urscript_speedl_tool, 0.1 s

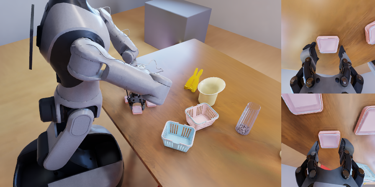R -23 894 902, 0 100 1, 99 0 10, 62. L -66 892 1137, 0 100 0, -41 0 -91, 62. Camera 918, 0 65 76, 100 0 0

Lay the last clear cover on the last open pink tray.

speedl(in_tool([0.000, 0.000, 0.000, 0.00, 0.00, 0.00]), a=5) # right
rq_move(118) # right
speedl(in_tool([0.004, 0.004, -0.013, 0.00, 0.00, 0.00]), a=5) # left
rq_move(117) # left
